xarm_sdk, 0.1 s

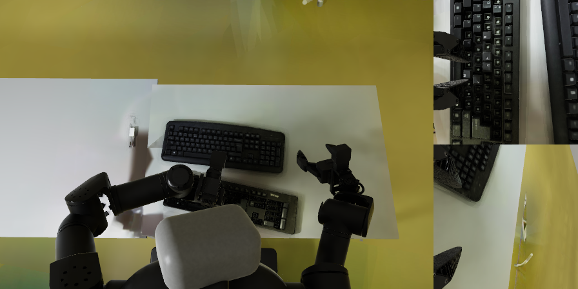R 479 -343 121, 77 21 -59, 25 -97 -2, 92. L 292 3 44, 0 0 -100, -21 -98 0, 28. Camera 69 -24 1301, 33 1 -94, 1 -100 -1
right.set_servo_cartesian([478.5, -343.0, 120.8, -177.7, -53.5, 12.6])
right.set_gripper_position(850)
left.set_servo_cartesian([292.2, 3.4, 44.0, -179.9, 0.0, -12.1])
left.set_gripper_position(255)

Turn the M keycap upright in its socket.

left.set_servo_cartesian([288.4, -2.0, 37.6, -180.2, 0.2, -12.1])
left.set_gripper_position(250)
